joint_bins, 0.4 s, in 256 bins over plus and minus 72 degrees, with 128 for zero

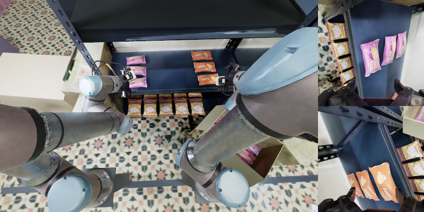R joints 48 -75 136 -184 -61 -101, 554 -414 103, 68 5 -73, -69 38 -61, 86. L joints 59 -75 140 -197 -93 -291, 517 102 106, 55 -40 -74, 79 -4 61, 88. Camera 65 -19 747, 43 -2 -90, -3 -100 1

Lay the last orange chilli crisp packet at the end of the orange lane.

done
